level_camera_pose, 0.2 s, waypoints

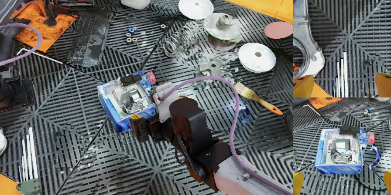R 54 678 397, -42 48 77, 88 1 48, 93. L -296 662 402, -12 92 38, 96 1 30, 73. Camera 854, 4 84 54, 100 -5 0
R514670349458548577588501548093 L426665351488592538596501530073

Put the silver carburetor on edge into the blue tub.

R514672347460554574588500548094 L426665351488592538596501529073
